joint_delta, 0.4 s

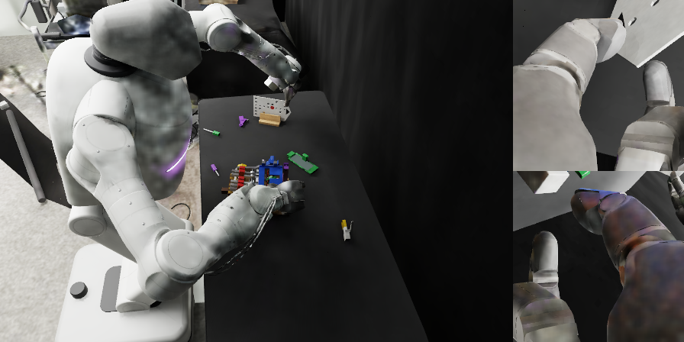R joints 75 -58 -7 105 -78 -16 -22, 443 -77 158, 8 64 -76, -98 19 5, 21, tips -44 -80 196, -42 -107 196, -24 -78 97, -5 -82 91, 16 -87 80. L joints 102 -13 -92 45 15 6 -31, 532 432 107, -26 5 -97, 37 93 -5, 22, tips -44 79 195, -43 110 195, -25 77 99, -5 79 94, 14 83 85. Camera 259 -829 1058, 8 68 -73, 99 -12 0

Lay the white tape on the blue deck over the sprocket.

R500500500500500500500502t500499500i500501500l500500500 L492502501497504489496499
